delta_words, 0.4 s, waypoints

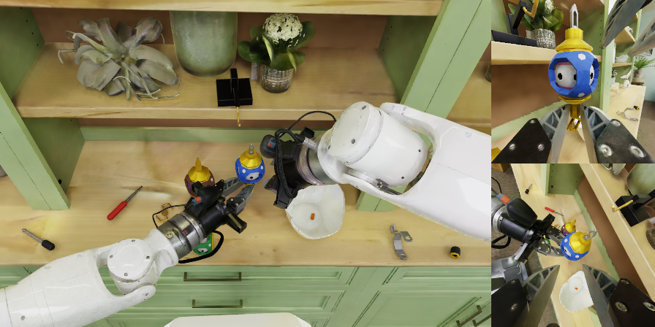R 69 575 461, -36 79 50, 36 -37 86, 40. L 21 664 503, 70 2 71, 71 2 -70, 14. Camera 909, 2 76 65, 100 -2 0

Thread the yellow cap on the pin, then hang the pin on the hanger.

R left 15 up 3 near 3 tipaway 5 cw 1 open 1 L left 12 up 24 away 6 ccw 4 tipright 1 close 14
